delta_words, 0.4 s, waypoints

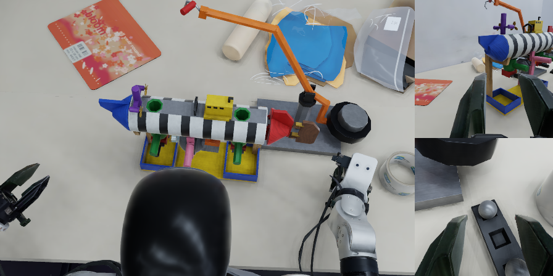R 309 861 415, 33 50 80, 92 0 -38, 42. L -294 703 333, 71 -21 67, 69 0 -72, 28. Camera 893, 0 87 50, 100 0 0

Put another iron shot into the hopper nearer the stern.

R right 8 down 14 away 19 tipaway 0 open 1 L right 0 tipaway 0 open 1
